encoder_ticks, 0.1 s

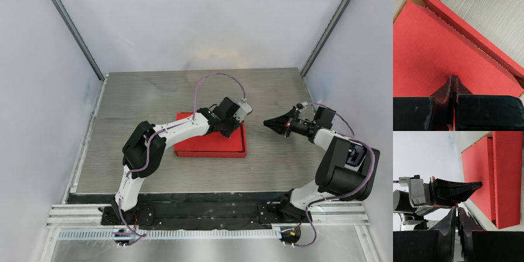R joints -25 90 43 0 -73 45, 328 -264 150, 57 79 -21, -14 -16 -98, 1. L joints -52 121 96 -24 2 4, 334 -118 79, 37 -54 -76, -82 -57 0, 0. Camera -112 24 853, 50 1 -87, -1 -100 -2
1767,3075,2539,2050,1214,2564,1,1455,3430,3138,1779,2071,2089,0

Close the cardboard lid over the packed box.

1767,3075,2539,2050,1214,2564,1,1449,3454,3164,1778,2069,2083,0
